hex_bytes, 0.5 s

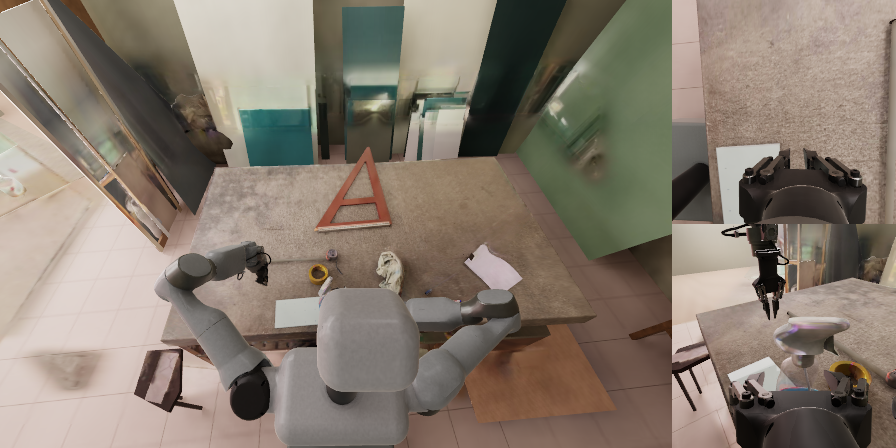R -47 1133 476, -78 47 41, 47 0 88, 82. L -351 1201 579, 0 100 0, -2 0 100, 21. Camera 1337, -1 79 62, 100 1 0

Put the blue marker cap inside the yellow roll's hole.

70991B4D58A775D6F913B800800800800800800C50
